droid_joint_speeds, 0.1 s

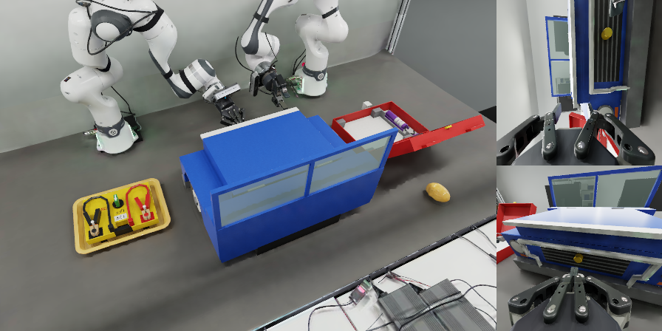R joints 30 21 44 -137 -109 117 144, 308 -25 155, 85 23 -47, 26 -97 0, 0. L joints -53 0 -27 -155 95 102 -65, 313 174 239, 99 -1 -15, -15 -1 -99, 58. Camera 1335 -459 1077, -64 29 -71, 41 91 0

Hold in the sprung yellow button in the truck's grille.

[0.00, 0.00, 0.00, 0.00, 0.00, 0.00, 0.00, 1.00, -0.03, 0.00, 0.03, -0.01, 0.00, 0.00, -0.01, 0.32]
